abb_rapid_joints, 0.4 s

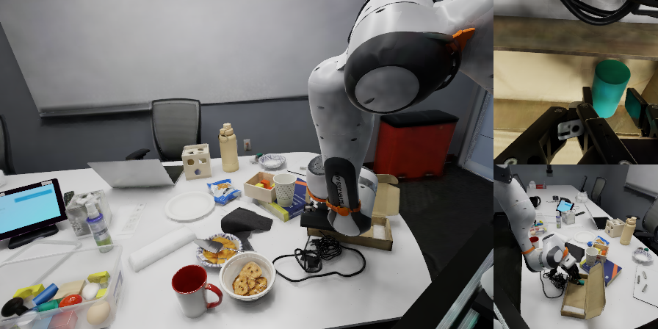R joints 52 54 -37 -139 3 189 80, 489 -23 33, 27 -42 -87, 81 58 -2, 39. Camera 12 591 615, 77 -49 -42, -56 -82 -8
MoveAbsJ [51.9,54.5,-36.8,-138.8,3.0,189.4,80.0], vmax, fine, tool0;
g_MoveTo 38.6;

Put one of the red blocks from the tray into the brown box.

MoveAbsJ [51.9,55.1,-36.5,-139.2,3.4,191.4,81.2], vmax, fine, tool0;
g_MoveTo 38.2;
